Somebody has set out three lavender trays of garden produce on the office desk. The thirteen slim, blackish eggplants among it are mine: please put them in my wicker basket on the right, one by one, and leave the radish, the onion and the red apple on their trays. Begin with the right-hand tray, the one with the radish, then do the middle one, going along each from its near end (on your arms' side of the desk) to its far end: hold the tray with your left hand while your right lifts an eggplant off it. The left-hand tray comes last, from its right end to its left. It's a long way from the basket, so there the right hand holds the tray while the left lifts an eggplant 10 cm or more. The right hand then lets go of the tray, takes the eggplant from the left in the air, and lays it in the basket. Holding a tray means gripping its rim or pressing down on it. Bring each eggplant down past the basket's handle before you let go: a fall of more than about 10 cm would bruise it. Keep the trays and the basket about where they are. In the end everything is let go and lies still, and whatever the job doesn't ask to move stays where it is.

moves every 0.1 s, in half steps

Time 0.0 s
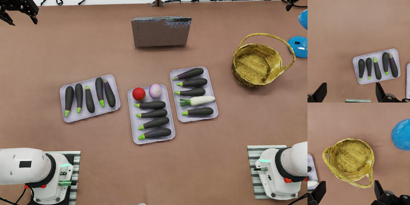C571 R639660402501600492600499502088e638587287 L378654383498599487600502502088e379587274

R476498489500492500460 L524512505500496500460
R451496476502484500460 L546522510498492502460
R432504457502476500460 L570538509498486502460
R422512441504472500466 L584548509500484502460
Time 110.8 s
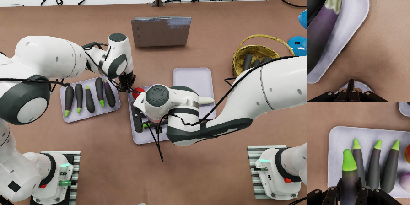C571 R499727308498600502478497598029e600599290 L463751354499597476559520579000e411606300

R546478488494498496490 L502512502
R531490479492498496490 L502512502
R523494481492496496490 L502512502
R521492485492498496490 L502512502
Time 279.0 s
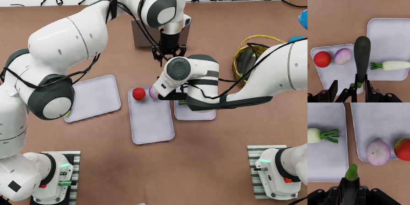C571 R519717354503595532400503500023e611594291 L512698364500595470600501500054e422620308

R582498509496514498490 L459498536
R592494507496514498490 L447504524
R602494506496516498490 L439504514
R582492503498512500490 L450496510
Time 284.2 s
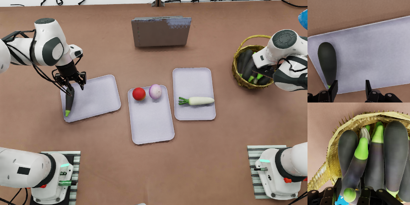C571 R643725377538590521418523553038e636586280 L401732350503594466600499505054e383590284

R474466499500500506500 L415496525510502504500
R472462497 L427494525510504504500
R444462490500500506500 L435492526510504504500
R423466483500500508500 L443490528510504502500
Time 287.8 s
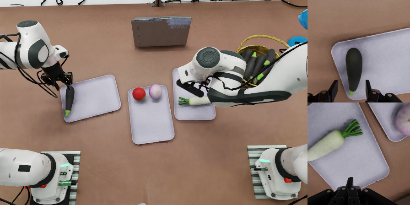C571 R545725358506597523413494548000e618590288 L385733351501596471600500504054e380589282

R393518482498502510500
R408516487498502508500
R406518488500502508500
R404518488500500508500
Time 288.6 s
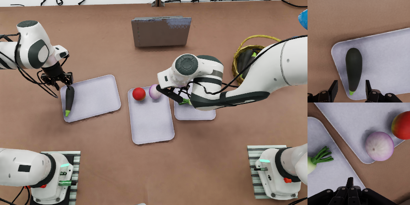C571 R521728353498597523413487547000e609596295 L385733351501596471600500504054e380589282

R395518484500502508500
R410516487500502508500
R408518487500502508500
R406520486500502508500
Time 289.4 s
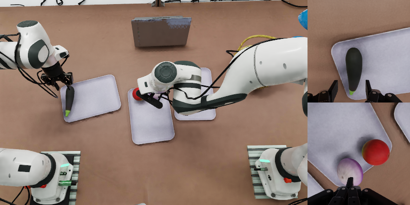C571 R497731348490597523414480546000e599605301 L385733351501596471600500504054e380589282

R396520486500502508500
R414518489
R412520489500502506500
R408520489
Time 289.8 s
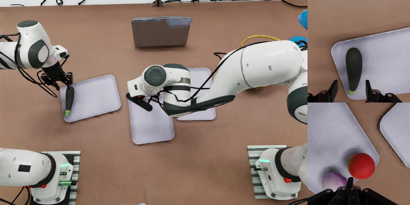C571 R485732346486596523414476546000e593611302 L385733351501596471600500504054e380589282

R398520486502502506500
R412518489
R410520489502502506500
R408522491502502506500
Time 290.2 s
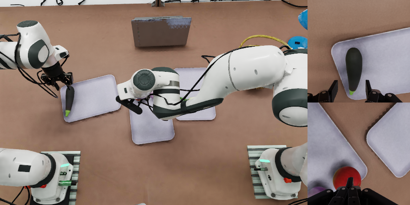C571 R473734343482596523415473545000e587617303 L385733351501596471600500504054e380589282

R398522490502504508500
R418520493502504506500
R416532491502504506500
R416540491
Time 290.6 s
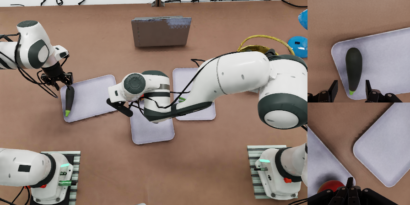C571 R462736341478595523416470545000e581624303 L385733351501596471600500504054e380589282

R412546491502502504500
R430538493
R438540498
R450540504
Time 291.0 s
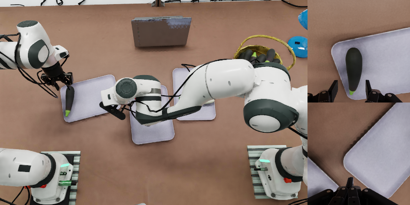C571 R454741340477595522416469545000e575633303 L385733351501596471600500504054e380589282

R454538506
R458536504
R462532503
R466526501
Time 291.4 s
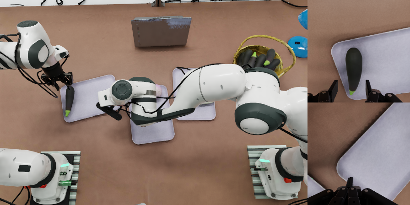C571 R449746340477595523417469546000e572639302 L385733351501596471600500504054e380589282

R470522501
R472520501502500500500
R474520501
R476520499
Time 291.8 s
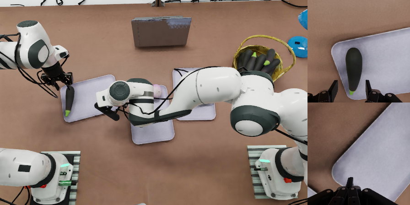C571 R447748341476594523417468546000e571643302 L385733351501596471600500504054e380589282

R480518499
R482514497
R486510497
R488506498
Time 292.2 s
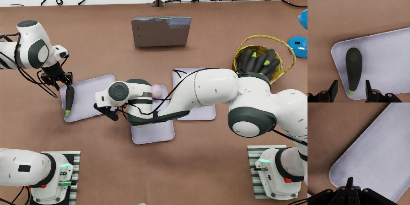C571 R446749341476594523418468547000e570645302 L385733351501596471600500504054e380589282

R490506498
R492506498
R492506496
R494506498
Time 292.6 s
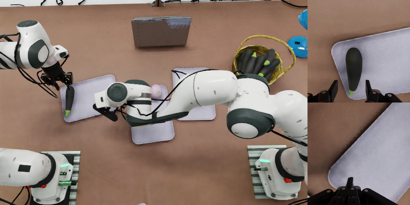C571 R445750340477594523417468546000e569647301 L385733351501596471600500504054e380589282

R496504500
hold
hold
hold
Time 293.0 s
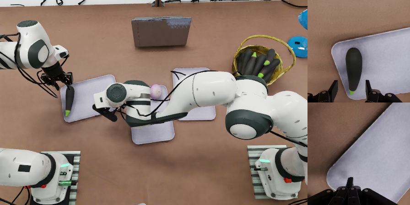C571 R444750341477594524417468545000e569648301 L385733351501596471600500504054e380589282

hold
R502498498
R502498498
R502498498
R502498498
R502498498
R502508498 L504520502500504500500
R502516496 L508538504500506500500
R502522498 L506568496500506500500
R500526498 L504594492
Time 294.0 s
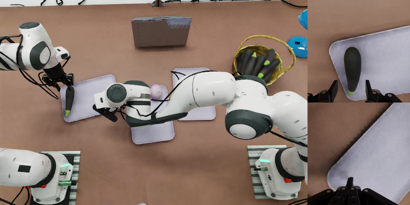C571 R444751340477594524417468546000e568648301 L386734350501596470600500503054e380589283

R498520500 L500586496
R496516500 L498586490
R494512502 L500584488
R492510504 L501572484
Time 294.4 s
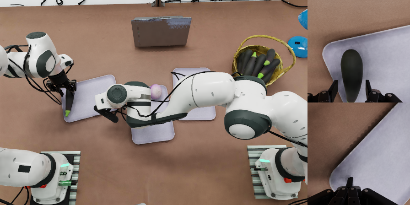C571 R445754340478595523416469546000e568649301 L386746347500595470600501503054e381592290

R492512504 L503564482
R494512502 L503546486
R494514502 L504532492
R494512502 L504522500502504498460
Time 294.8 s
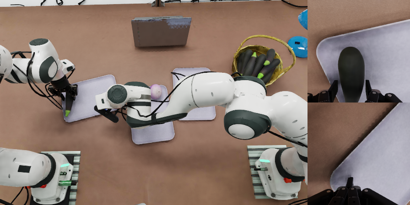C571 R446754340478595523416470546000e568649301 L386751344500595469600501503053e381593293

R496514500 L504516504504504498460
R496516500 L504514506504504498460
R498518500 L504514506504504498462
R498518500 L504514506504504498463
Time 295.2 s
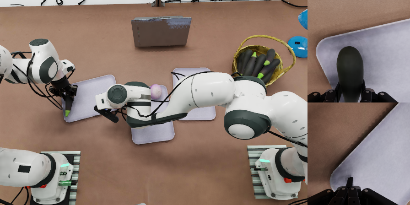C571 R446754340478595523416470546000e568649301 L386751344500595469600501503036e381593293

R500518500 L504514506504502498463
R500518498 L502512502504502498463
R500518498 L502510496
R500518498 L500480492
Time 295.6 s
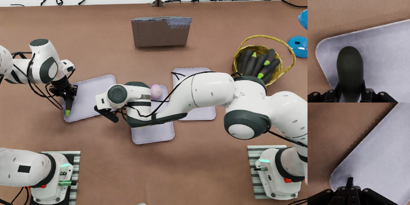C571 R445754340478595523417469546000e568649301 L386751344500595470600501503036e381593292

R500518498 L500452492
R502518498 L506424500
R504518496 L510402508
R506518496 L513388517
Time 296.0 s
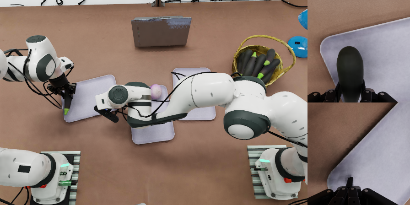C571 R445754340476594524417468545000e568650301 L387743345500596471600501502036e381591286

R508516496 L509412514
R508516496 L519416517
R508516496 L527420517
R508516496 L537412521
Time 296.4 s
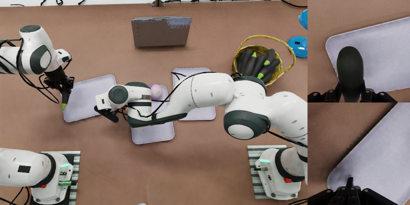C571 R445755340476594524417468545000e568650301 L388733347500596472600500501036e380588278

R508516496 L533428519
R508516496 L541430524
R508516496 L551434528
R508516496 L549442526
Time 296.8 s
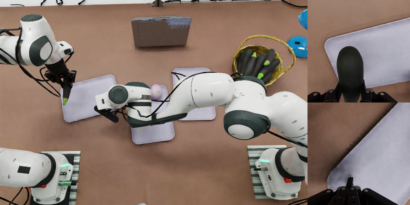C571 R445755340476594524417468545000e568650301 L394723351499596473600501500036e381587274

R508516496 L565454526
R508516496 L577468523494496498490
R508516496 L593480516494496496490
R508516498 L604490510494496496490
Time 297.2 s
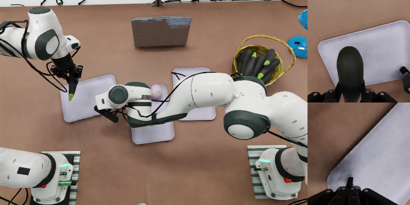C571 R444755340476594524417468545000e568650301 L404718354498597474600502499036e382587274

R504488502 L604500508492496496490
R500458508 L600504506492496496490
R498448508 L580504507492494496490
R518426511500498496540 L572502509492494496490
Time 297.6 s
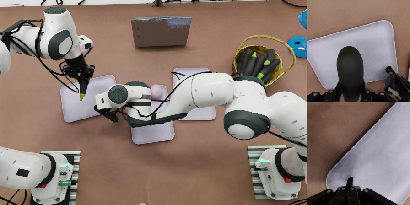C571 R444753341476594524417467544000e569649301 L416718354498597474600502499036e385588277

R540408510500496492540 L570500509492494496490
R562398506500492488540 L572498509492494496490
R564412498498492488540 L562498506492494496490
R582422491499490486540 L564500506492494496490
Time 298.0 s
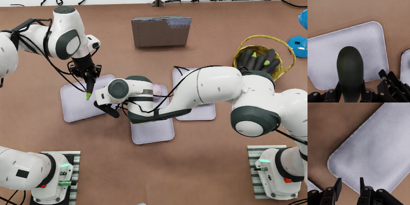C571 R448743344477594526415468542043e571641302 L423718354498597474600501499036e386589279

R597430488499488484533 L566500505492494498490
R609434484499486484520 L574500505492494498490
R591442485499488486507 L562500504492496496490
R593438486501488486500 L564500502492496496490
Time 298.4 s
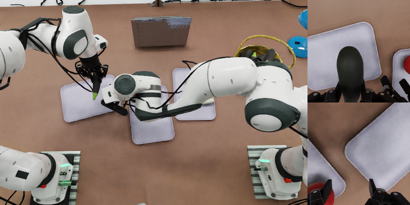C571 R458738344481595525411473537070e577630303 L431718355498597474600502499036e388589281

R597434486501486486500 L566500503492494496490
R603432486501486484500 L574498503492494496490
R611426486503484484500 L580500503492494496490
R615422488503484484500 L584500503492496498490
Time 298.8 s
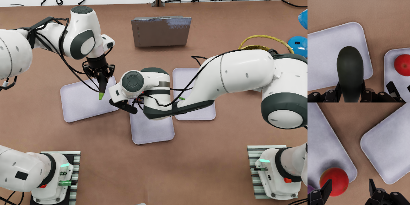C571 R469732345485596526408477531070e584620303 L438718355498597475600501499036e390590283

R617422486503484482500 L584502503490496498490
R619422487503484482500 L584502503490496498490
R619424485503486482500 L584502503490494498490
R617426482501486482500 L582502501490494498490
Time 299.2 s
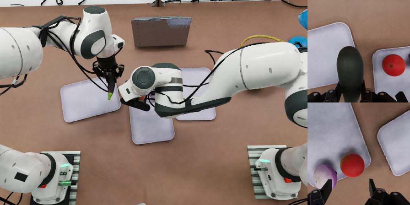C571 R482724346490596528404483523070e593610300 L449719355498597475600502499036e393592286

R615426482501486482500 L592502500490494496490
R615426480501486484500 L602502500490496496490
R613426480501486484500 L612502500490496498490
R591440479498490488500 L588502499490496498490
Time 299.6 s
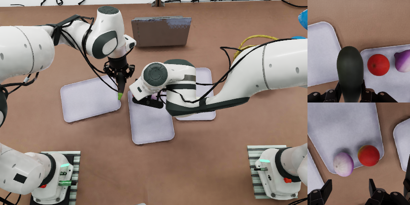C571 R495717346494596529402489516070e601601296 L461719354499597475600501499036e397594290

R591440479499492486500 L588504501490496498490
R591440479499490486500 L590504503492494498490
R599436482499488486500 L600502504492494500490
R583444483500492488500 L584500503492496500490
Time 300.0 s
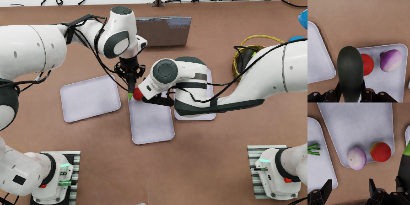C571 R505711346497596529401494511070e607596291 L473719354500597474600500500036e401598294

R583450483500492488500 L588502503492496500490
R581458479500492488500 L590504505492498500490
R585462479498492488500 L598504506492498502490
R571466481498494492500 L580504505492498502490
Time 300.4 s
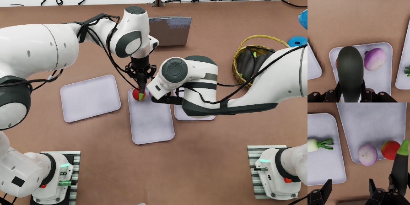C571 R514708346501595531400498507070e612592286 L485719353501596473600499500036e406601297

R553470482498496494500 L584506507494498502490
R537476479 L586508509494498504490
R525482479 L594508510494498504490
R519484481 L576506511496498504490
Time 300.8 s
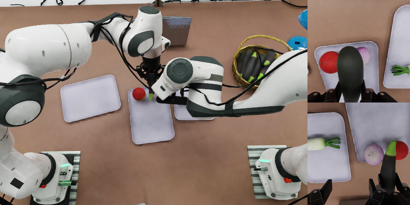C571 R517707346502595531400500506070e614590284 L497719353501596473600499501036e412606301

R515482483 L580508511
R515480485 L584508511
R513480484 L594508510496498504490
R514480489 L576508511496498504490
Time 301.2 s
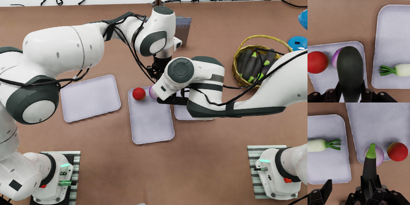C571 R518706344502595530400500506070e615590283 L509719353501596473600499501036e418612304

R510484492 L575506517494498504490
R506490496 L575500523494498502490
R500518506 L557494528
R498540512 L537492529
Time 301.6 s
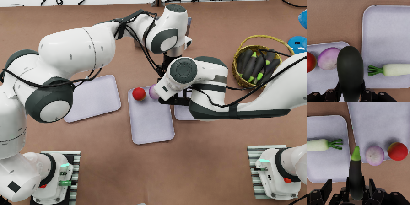C571 R519705344502595530400500505070e616589281 L518718354502596472600498500036e423619306

R495546516 L519496525
R489552520 L507498518
R483554523 L503502514
R481554525 L502504510
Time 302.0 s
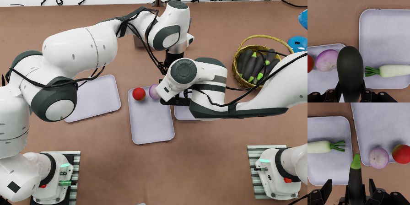C571 R521708344503596529400502505070e615589282 L520717356502596472600498501036e424622307

R481552525 L500504508
R481548523 L500506506
R483544523 L500506506
R483540521 L502506506
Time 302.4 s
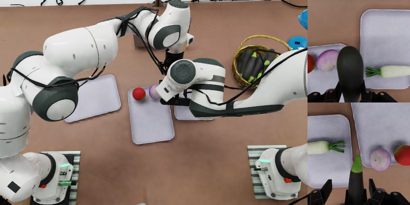C571 R521713345503596529400502505070e614591285 L519717357501596471600499501036e425623308

R485538521 L504504504
R483536519 L504502502
R483534519
R483530517504502502460 L500496498
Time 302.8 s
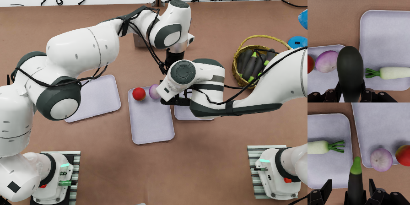C571 R522715346503596529400502505070e614591286 L520718357501596470600500502036e426625309

R483526515504502502460 L498496498
R481524515504502502460 L496496498
R481524515504502502460 L496498500
R481524515504502502461 L496498500
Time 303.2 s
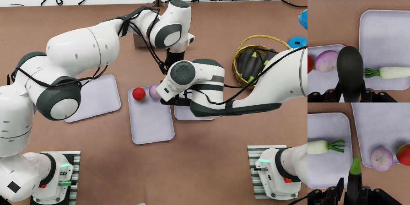C571 R521715346503596530400501506024e613592287 L520718357501596470600500502036e426625309

R481522513502500502470 L496498500
R490518510500500500482 L496498498
R498514508 L498496496
R500510506 L500494494
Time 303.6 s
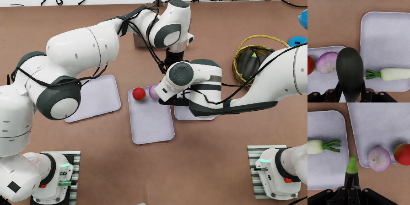C571 R519718347502595530400500506000e612593289 L519718358500596471600500502036e426625309

R500504504 L502494492
L502494492
R500496502 L502494492
R500494504 L500494492
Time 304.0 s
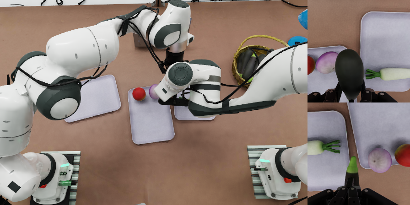C571 R520719347502596529400501506000e611593290 L520718358500596471600500502036e426625309

R500492504 L500494492
R500492504 L500496492
R498492502 L500498492
R498494502 L500500492
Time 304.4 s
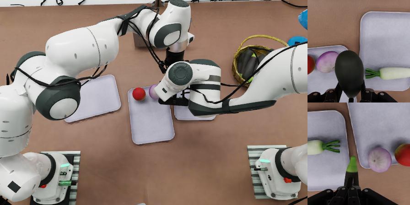C571 R519719348502596529400501506000e611593290 L520717358501596471600500502036e425625309

R500494502 L500500494
R500494500 L500502496
R502496500
R504498500
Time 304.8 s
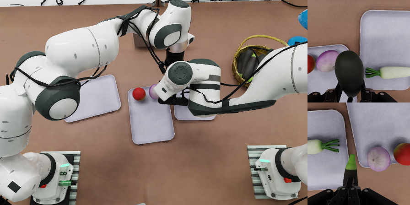C571 R519718348502595530400500506000e611593290 L520717357500596471600500501036e425624309

R504498498
R504498498
R504498498
R504498498
R504498498
R504498498
R504498498
R502498500500500500540
R502498500500500500540
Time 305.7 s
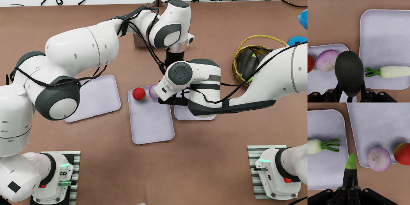C571 R519718348502595530400500506006e611593290 L520717357501595470600500502036e425624309

R502504504508500498540
R502512508514502499540
R502520508520504499533 L496502504
R498530500520504501520 L496502506
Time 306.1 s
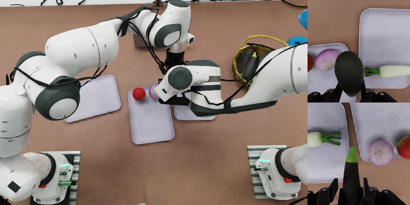C571 R520718351504592538400501506053e611593289 L520717356501595470600499502036e425624309

R496530492514502501507 L496502504
R492532490512502500500 L496502506
R492532492512502500500 L496502506
R492532494512502500500 L498502504
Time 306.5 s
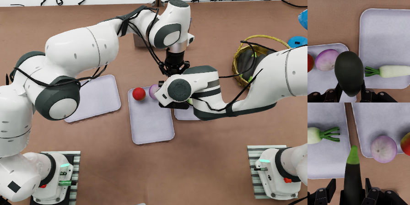C571 R521720352505588547400501507057e609594289 L520717357501595470600499502036e425624309

R492530490508502502500 L498502504
R490532490508502502500
R490532492510502500500
R490528488506502500500
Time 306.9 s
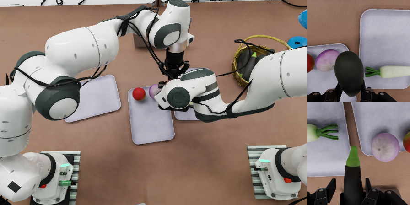C571 R521722353505585552400501508057e608595290 L520717357501595470600499502036e425624309

R489526484
R487520485498502502460
R486518487498500502460
R488516490498500502460
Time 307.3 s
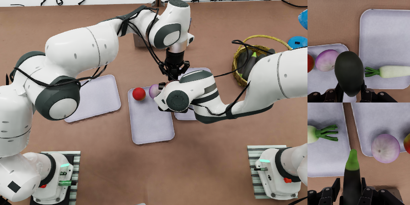C571 R521723353505585553400501508037e607595290 L520717357501595470600499502036e425624309

R488518490498500502460
R494520490498502502468 L496502504
R494518492498502500468 L496500504
R496516492496500500468 L498498506
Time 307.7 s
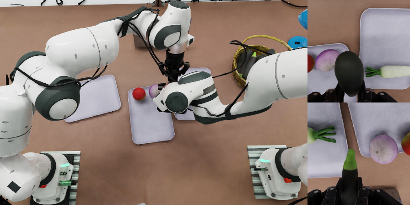C571 R520723352505584553400500508031e606596290 L520718356500595470600500501036e425624309

R498514494 L500496506
R500510494 L502494506
R502510494 L504492506
R502510492 L504492506
R502510492 L504492504
R502510492 L504492504
R502510492 L504492504
R502510492 L504492504
R502510492 L504492504
